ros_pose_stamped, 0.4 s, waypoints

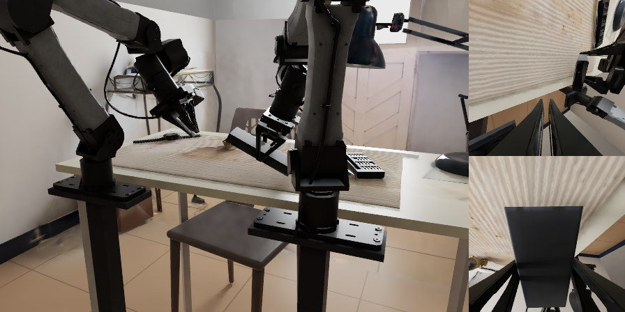R 208 -66 67, -1 39 -92, -99 -14 -5, 71. L 168 97 109, 8 -57 -82, 6 -81 58, 11. Camera -556 -332 279, 88 39 -27, 41 -91 0
right_pose: {position: {x: 0.2081, y: -0.0661, z: 0.0668}, orientation: {x: -0.744, y: 0.637, z: 0.134, w: 0.150}}
right_gripper: {position: 0.0710}
left_pose: {position: {x: 0.1680, y: 0.0967, z: 0.1092}, orientation: {x: 0.952, y: 0.041, z: 0.030, w: 0.302}}
left_gripper: {position: 0.0113}

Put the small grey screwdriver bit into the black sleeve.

right_pose: {position: {x: 0.2437, y: -0.0470, z: 0.0511}, orientation: {x: -0.794, y: 0.607, z: 0.019, w: 0.029}}
right_gripper: {position: 0.0301}
left_pose: {position: {x: 0.1699, y: 0.1112, z: 0.0949}, orientation: {x: 0.946, y: 0.039, z: 0.041, w: 0.320}}
left_gripper: {position: 0.0112}
